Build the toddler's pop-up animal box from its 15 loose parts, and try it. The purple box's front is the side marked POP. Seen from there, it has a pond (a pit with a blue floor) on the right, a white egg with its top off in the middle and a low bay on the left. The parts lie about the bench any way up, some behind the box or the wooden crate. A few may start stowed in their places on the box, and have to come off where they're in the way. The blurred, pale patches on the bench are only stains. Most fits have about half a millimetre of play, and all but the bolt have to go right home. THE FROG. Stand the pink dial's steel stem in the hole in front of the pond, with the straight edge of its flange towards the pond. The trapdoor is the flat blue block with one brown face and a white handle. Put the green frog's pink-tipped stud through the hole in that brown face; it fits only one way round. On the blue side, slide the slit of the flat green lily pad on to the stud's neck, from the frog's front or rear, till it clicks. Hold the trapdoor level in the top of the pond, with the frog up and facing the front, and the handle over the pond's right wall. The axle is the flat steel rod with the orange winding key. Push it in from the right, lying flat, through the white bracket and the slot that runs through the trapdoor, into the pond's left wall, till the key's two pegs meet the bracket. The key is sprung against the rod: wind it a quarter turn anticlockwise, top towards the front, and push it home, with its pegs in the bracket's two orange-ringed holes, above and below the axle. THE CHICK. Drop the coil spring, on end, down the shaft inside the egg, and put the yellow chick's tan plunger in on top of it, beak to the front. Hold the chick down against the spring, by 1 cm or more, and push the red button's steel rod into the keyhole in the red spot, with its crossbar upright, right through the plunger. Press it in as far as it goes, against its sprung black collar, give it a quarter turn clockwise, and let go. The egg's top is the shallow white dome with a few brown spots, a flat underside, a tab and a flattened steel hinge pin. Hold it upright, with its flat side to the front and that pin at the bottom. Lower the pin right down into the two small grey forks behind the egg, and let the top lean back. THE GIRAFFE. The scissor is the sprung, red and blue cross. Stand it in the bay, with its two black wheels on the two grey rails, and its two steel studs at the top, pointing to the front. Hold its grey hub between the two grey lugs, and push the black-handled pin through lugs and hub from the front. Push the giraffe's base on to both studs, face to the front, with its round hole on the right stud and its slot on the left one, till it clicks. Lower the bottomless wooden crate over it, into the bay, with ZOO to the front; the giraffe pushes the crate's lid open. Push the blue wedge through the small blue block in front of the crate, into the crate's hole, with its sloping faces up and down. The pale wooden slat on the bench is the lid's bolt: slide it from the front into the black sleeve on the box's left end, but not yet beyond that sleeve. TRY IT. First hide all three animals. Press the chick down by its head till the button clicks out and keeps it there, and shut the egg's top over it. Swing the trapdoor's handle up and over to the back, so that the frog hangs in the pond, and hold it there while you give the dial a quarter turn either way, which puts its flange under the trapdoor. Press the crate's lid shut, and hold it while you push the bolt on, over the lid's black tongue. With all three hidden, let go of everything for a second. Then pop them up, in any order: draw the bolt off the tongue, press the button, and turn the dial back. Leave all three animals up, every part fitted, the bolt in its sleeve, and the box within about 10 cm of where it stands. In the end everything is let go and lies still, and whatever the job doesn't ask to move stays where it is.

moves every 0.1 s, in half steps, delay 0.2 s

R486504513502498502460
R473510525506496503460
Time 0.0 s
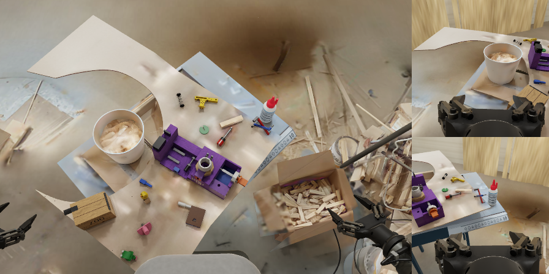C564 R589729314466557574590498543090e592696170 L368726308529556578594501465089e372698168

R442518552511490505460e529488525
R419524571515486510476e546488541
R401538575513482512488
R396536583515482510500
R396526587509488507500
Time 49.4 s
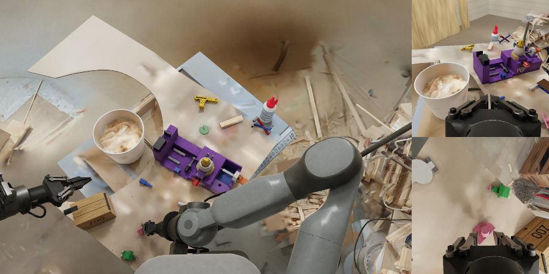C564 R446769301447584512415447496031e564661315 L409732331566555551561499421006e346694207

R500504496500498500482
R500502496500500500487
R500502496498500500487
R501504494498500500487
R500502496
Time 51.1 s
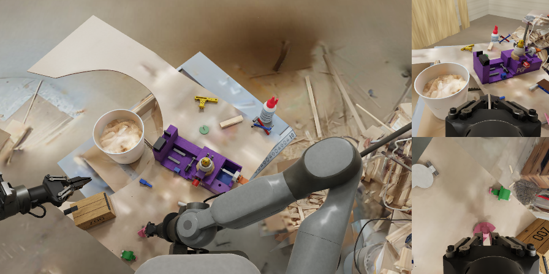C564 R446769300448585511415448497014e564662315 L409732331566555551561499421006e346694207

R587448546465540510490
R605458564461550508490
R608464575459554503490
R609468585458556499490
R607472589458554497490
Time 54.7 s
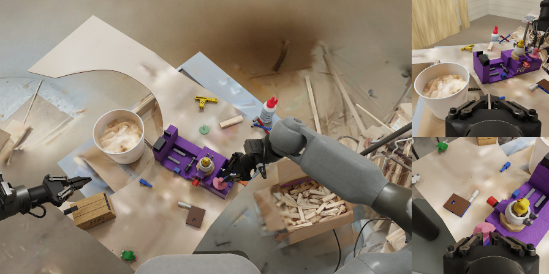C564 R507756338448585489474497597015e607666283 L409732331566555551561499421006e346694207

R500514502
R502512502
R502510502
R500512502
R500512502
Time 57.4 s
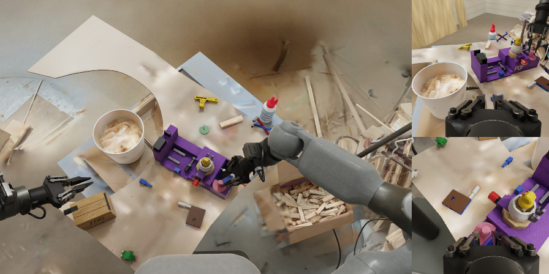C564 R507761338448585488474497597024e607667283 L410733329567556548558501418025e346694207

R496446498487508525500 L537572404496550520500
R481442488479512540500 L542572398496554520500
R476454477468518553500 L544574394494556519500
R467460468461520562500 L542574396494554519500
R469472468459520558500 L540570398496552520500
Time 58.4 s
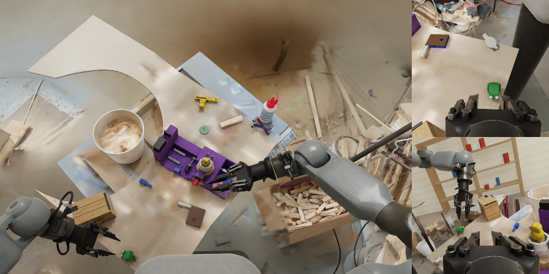C564 R496740328405524478485526595024e613679275 L427765285560579487476502403040e342684220

hold
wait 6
L504512498502498498500
L508524499
L515532492
L519536492502498498500
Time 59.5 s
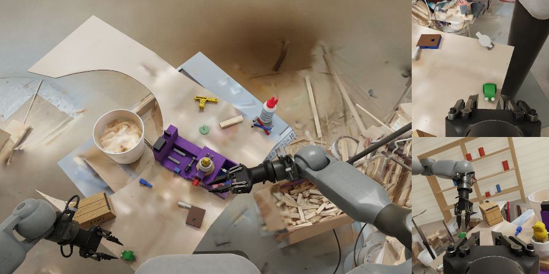C564 R495740327404520479485528595024e613681275 L429768283560579486473503404040e342683222

L515526492
L511514491
L506506499498502500460
L502502498498502500460
L500500500500500500473
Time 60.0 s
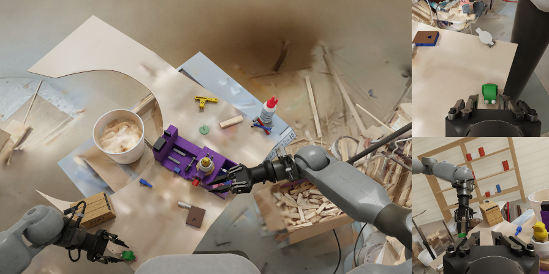C564 R495740327404520479485528595024e613681275 L432774282561578487475504403040e342682224

L500500498500498500480
L500500500500500500480
L500500500500500500480
hold
hold
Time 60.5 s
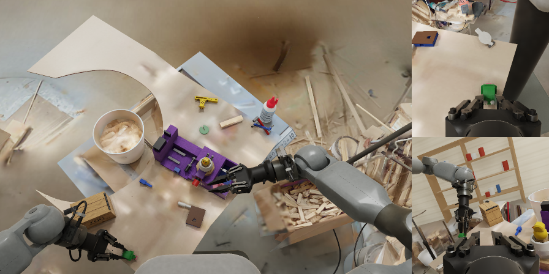C564 R495740327404520479485528595024e613681275 L432774282561578486474503404021e341682225

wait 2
R498498500502500500510 L500488500
R498498502502500500510 L500476500
R498498500500500500507 L515456514508502497490
L525442525517502492490
L551442546532506484490
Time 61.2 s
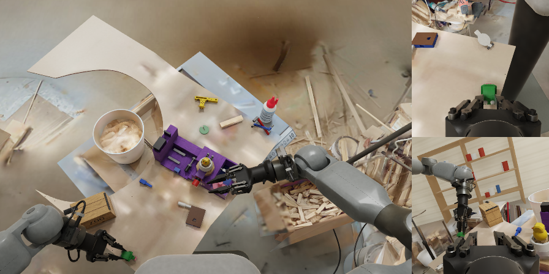C564 R495740327404520479485527595032e613681275 L432772281561578486474503403021e342682224

L571446564545510477490
L580450572551512474490
L586454574554512470490
L588458572554512470490
L585462568552510472490
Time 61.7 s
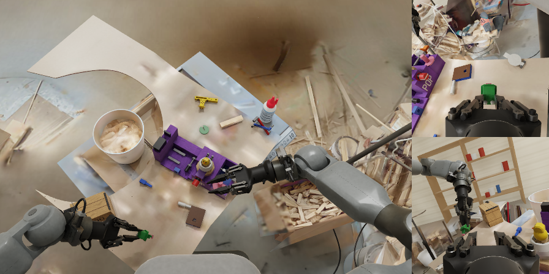C564 R495740327404520479485527595034e613681275 L446759295572569506472537411021e342683222

L585462568552510472490
L585464570552512472490
L579468565547512473490
L571472562545510477490
L551482550534506484490
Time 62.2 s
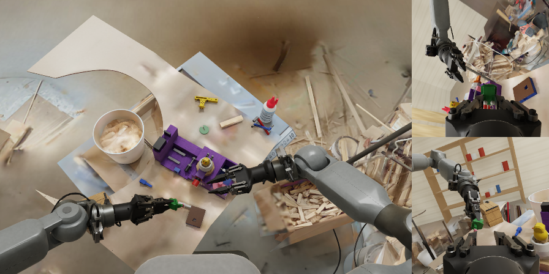C564 R495740327404520479485527595034e613681275 L469746315589536527483583446021e342677245

L534488534521504488490
L514496518511502495490
L503500506
hold
hold
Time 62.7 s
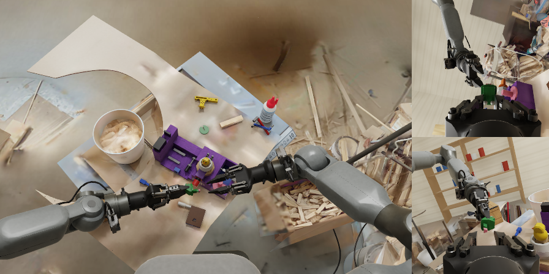C564 R495740327404520479485527595034e613681275 L481742326595516528493595471021e348679265

hold
R494502499502500500485
R488504499502500500485
R477508493502498500489
R467512490
R463512488
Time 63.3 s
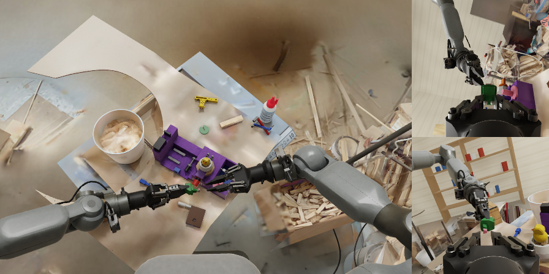C564 R494740327404520480485526595021e612681275 L481742326595515528493596471021e348679265

R465512488
R473510489
R481506492
R493504495500500500482
R498504496500500500482
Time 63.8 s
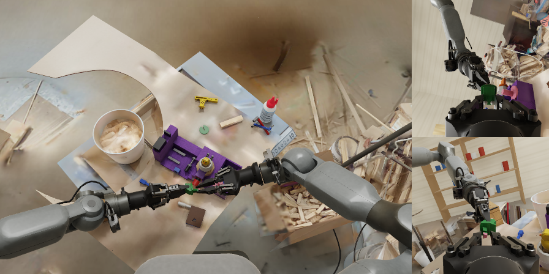C564 R486742326404520479485526595019e610682279 L481742326595515528493596471021e348679265

R500504496500500500491
R500504498500500500494
R500504498500500500494
R500502498500498500494
hold
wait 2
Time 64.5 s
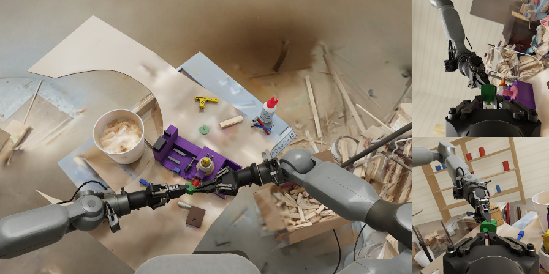C564 R485742325404520479485526595008e610682279 L481742326595516528493596472022e348679265

hold
L500498500500500500514
L500498500500500500511
L500500500500500500509
hold
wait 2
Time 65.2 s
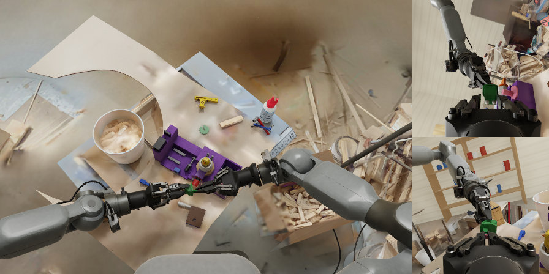C564 R485743325404520479484526595008e610682280 L481742326595515528493596471031e348679265

hold
L492498497
L484498496
L471498491488494497500
L461498486478490496500
R498500500512496497494 L464500484453480489509
R496502500523490497494 L472502485429470484509
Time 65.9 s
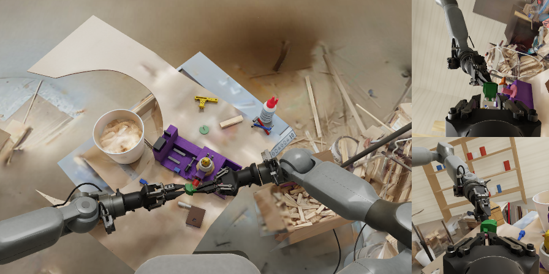C564 R485743325404520479484526595008e610682280 L477741325594516530495594466031e346678259

R492496499547476493494 L480504480418466481506
R490496501570466490494 L484502480412462478500
R483488506580460491494 L486504480414464478500
R482490502584456489494 L488504481418466479500
R482490502586456490494 L491500487441476485500
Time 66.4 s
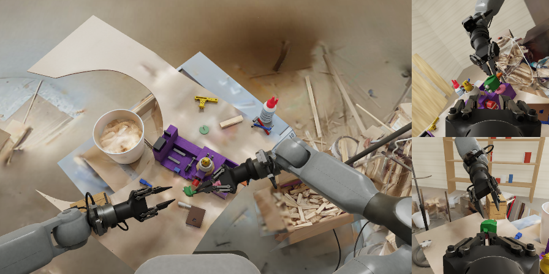C564 R485745325411537472466489593008e608679282 L469742322586528544528547416040e342678244

R482486502586456490494 L495496491463486490500
R482488500586456490494 L498498496482494496500
R482486498586456490494e507496489
R482488496584456489494e510504485
R480488496584456491494
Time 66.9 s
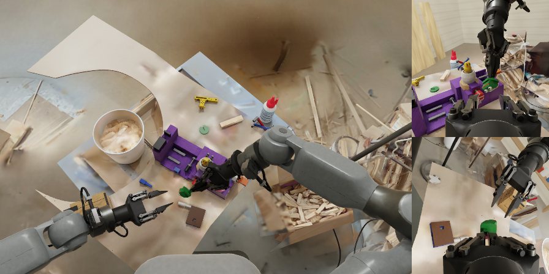C564 R481745326428567481432439541008e607673284 L467743320581537545545508411040e341679239

R483492490578460491494
R485492488572462490494
R489494491551472494494
R491496491532482498494
R498500496516492498494
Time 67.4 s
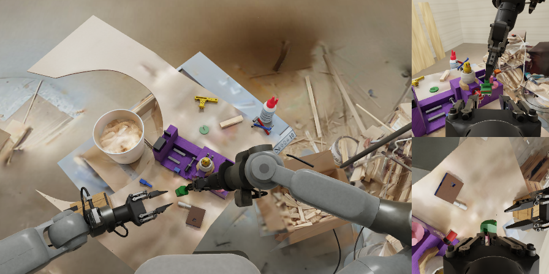C564 R478743327438577510424443468008e609674281 L467743320581537544545508411040e341679239

R499500494
hold
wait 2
L504502504502500500493
L509504507502500500493
L519512514500498500495
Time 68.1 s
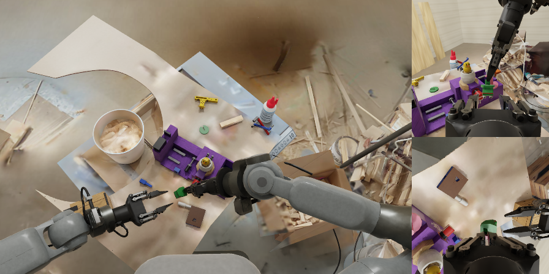C564 R477743326438577515426448458008e610675280 L467743320582537544545508411039e342679240

L524518517
L526520515
L524518517
L517514512
L509510507
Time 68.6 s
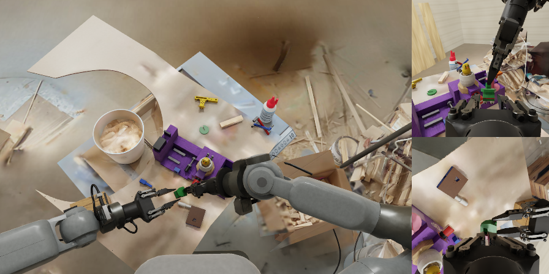C564 R477743326438577515426448458008e610675280 L473745324581537545545508411034e343677251

L504506504500500502467
L500502504500500502467
L498502502500500500479
L498502502500498500480
L498502502500498500480
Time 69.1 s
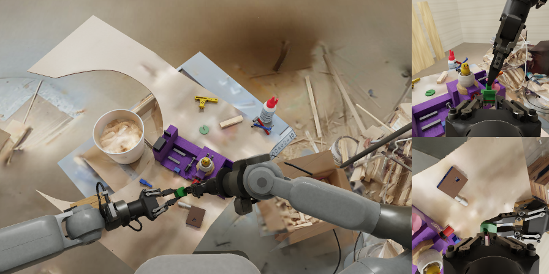C564 R477743326438577515426448458008e610675280 L475747325581538545545509411022e345677256

hold
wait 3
R500500500500500500514
R500500500500500500511
R500500500500500500508
hold
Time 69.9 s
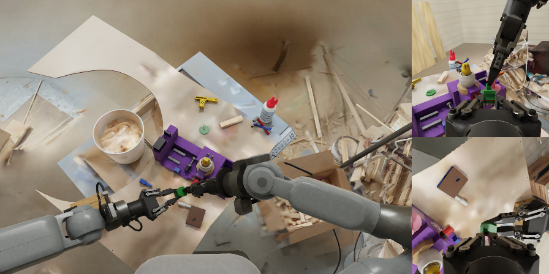C564 R477743326438577515426448458013e610675279 L475747325581537545546509411022e345677256

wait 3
R504494498
R508490497
R521488494506496501500
R529488489512492503500
R536520480532480506540
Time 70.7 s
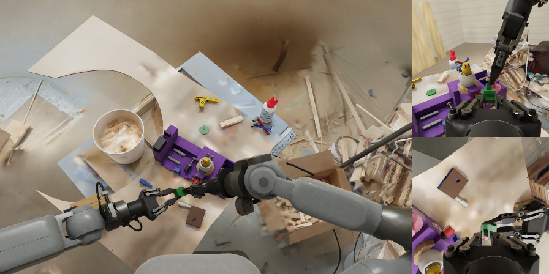C564 R478742326438577515426448458018e610674279 L475747325581537545546509411022e345677256

R542556471547470507540
R546596449553462508540
R549618441563454509532e531522385
R548632431569448510520e523512406
R551644419574444508510e513510435
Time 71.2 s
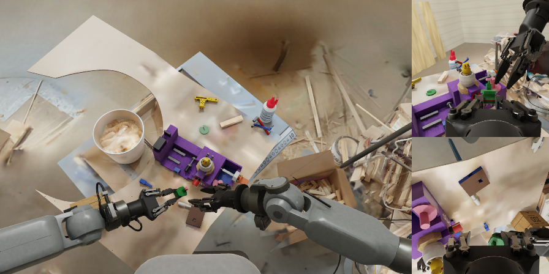C564 R485749323429565526441465427065e619681260 L475747325581537545546509411022e345677256

R546630417558450505500e506508462
R538610418540460501500e502508486
R526568451512482499500
R510524485
R500504498
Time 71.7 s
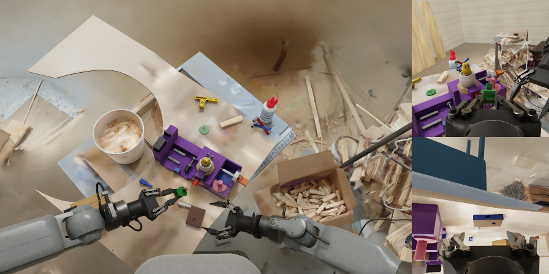C564 R493770312417548527470501405080e621683250 L475747325581537545546509411022e345677256

hold
hold
R492510501
R483518504
R473526505
R467528504
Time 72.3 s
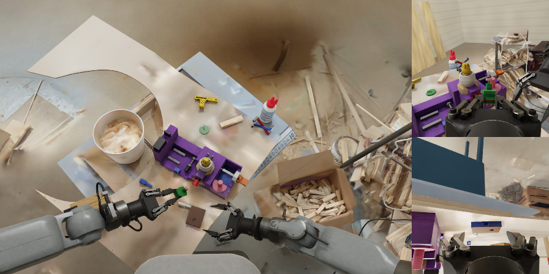C564 R493772311416548527470501405080e621683251 L475747325581537545546509411022e345677256

R474520501
R482512500
R492504501500500500460
R496502500500500500460
R498500498500500500460
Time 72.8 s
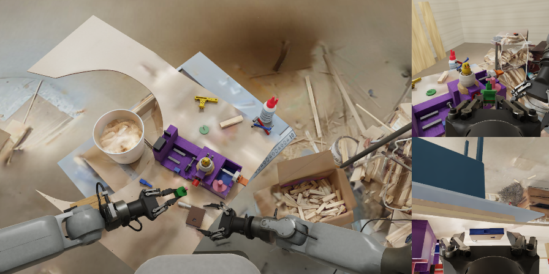C564 R488778313416548527470501404075e618686260 L475747325581537545546509411022e345677256

R498500498500500500460
R500500498500500500460
R500500498500500500460
hold
hold
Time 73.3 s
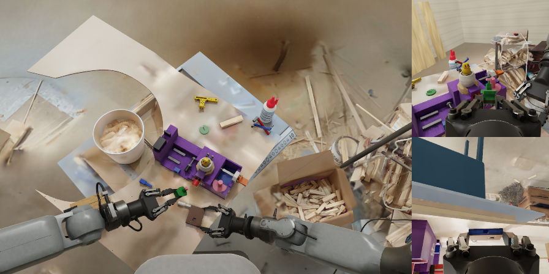C564 R487778313416548527470501405062e618686260 L475747325581537545546509411022e345677257

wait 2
R500488500 L505488513495492491490
R500476500 L507478527490482481490
R501442506496504502490 L512454554480464462490
R505414511492508503490 L514438572470450448490
R510384517483518508490 L518432574470448444490
R516372520475524511490 L522430571470450444490
R518362520472526513490 L518450550476464459490
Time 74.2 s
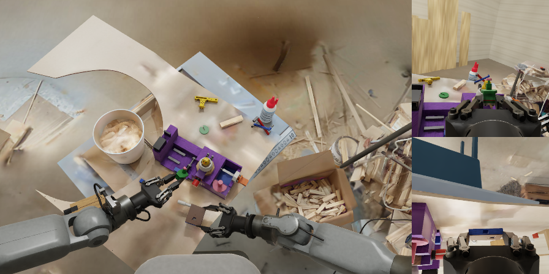C564 R488766312417550526466493406062e620683252 L476737339573523564568476431022e347679262

R520360522471528511490 L516462532487476472490
R520358522471528511490 L506482515493488487490
R520356522473528511490 L506492499
R520358522473528511490
R520358522473528511490
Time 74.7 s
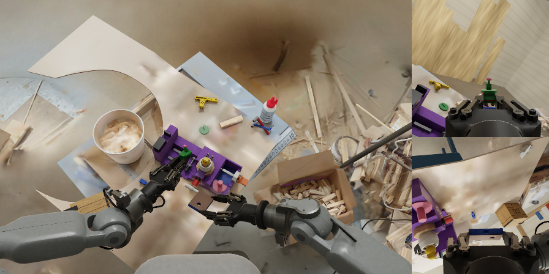C564 R493735314419552529447460425062e622681233 L479727349560515578572448455022e352683273

R515366528470530515490
R512374532468532516490
R499410560461542526490
R486438585456552537490
R473482600451554545490
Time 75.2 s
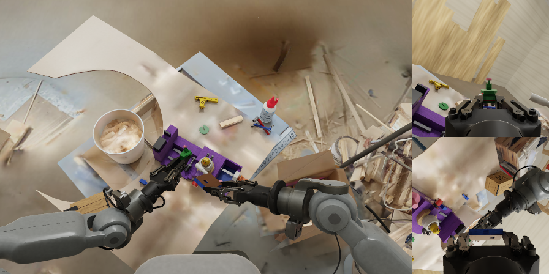C564 R496705321422551536438432462062e622683232 L479727349560515578572448455022e351683273

R465508609446556550490
R460516600441546558490
R457508592444536564490
R462500588447526573490
R463496580449518579490
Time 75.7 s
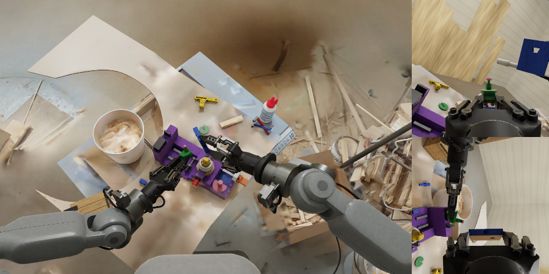C564 R490699348423535553477407527062e621680249 L479727349560515578572447455022e351683273

R471508563443518578490
R469518545439518576490
R469536507432518571490
R471550475426516568490
R469556452424514564490
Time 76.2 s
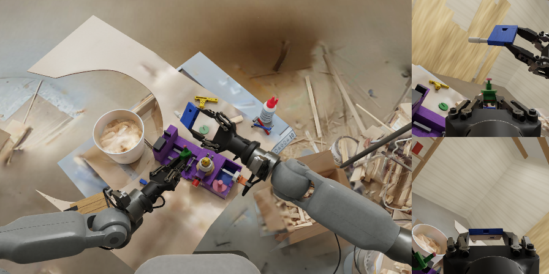C564 R483698365420505560546442567062e617682264 L479727349560515578572447455022e351683273

R472560446425514562490
R478554449440510548490
R485552454456506533490
R495534471478504518490
R498524482491500505490
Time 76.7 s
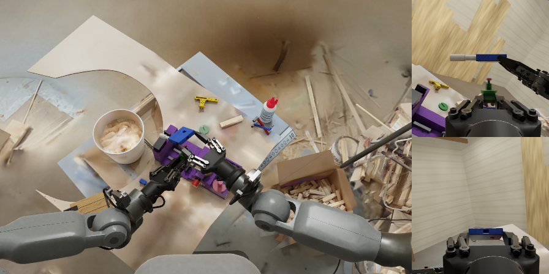C564 R478711355427503568567519571062e616688267 L479727349560515578572447455022e351683273

R501510492
hold
hold
hold
hold
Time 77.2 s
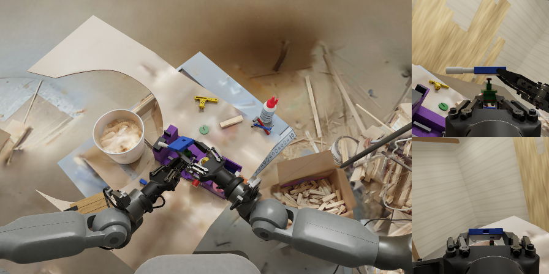C564 R478715352427505568567528569062e616689266 L479727349560515578572447455022e351683273

R498502498
R498506496500498498490
R498506496
hold
R502502500
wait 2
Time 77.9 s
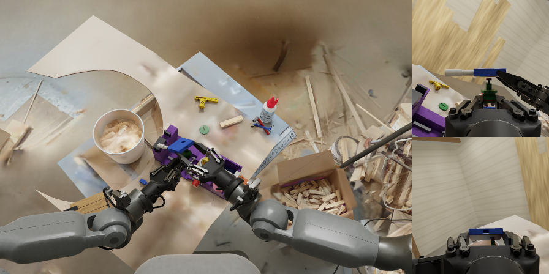C564 R477716351426505568566527570062e616689266 L479727349560515578572447455022e351683273

R500502498
R500504496
R502506496
R502504498
R500504498
R500504496
R502506496
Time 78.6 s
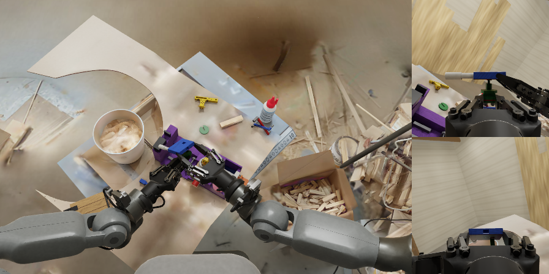C564 R478717350426505568566527570062e616689266 L479727349560515578572447455022e351683273

R503506494
R503508494
R503508494
R503508494
R503508494
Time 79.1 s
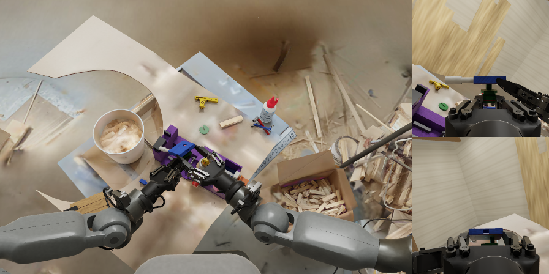C564 R478719349426505568566527570062e616689265 L479727349560515578572447455022e351683273

R503508494
R503508494
R503508494
R502506496
hold
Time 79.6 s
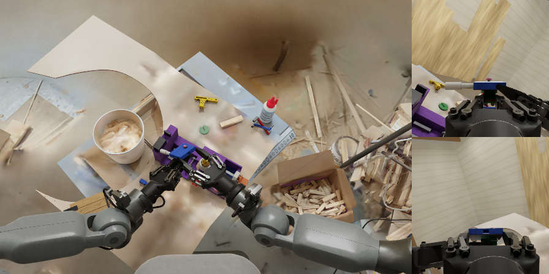C564 R479721348426505568566527570062e617690264 L479727349560515578572447455022e351683273

hold
hold
R500500498500500500514
R500500498500500500511
R500500500500500500508
hold
